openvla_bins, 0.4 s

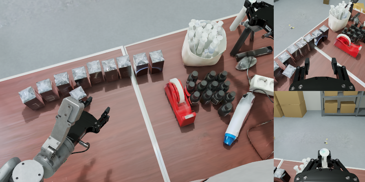R 316 -243 790, -45 -74 51, 89 -40 21, 11. L -108 44 762, 45 -57 69, 86 48 -17, 50. Camera 1012, 0 -33 -94

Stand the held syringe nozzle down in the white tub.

126 141 165 128 128 128 0 128 128 128 128 128 128 183
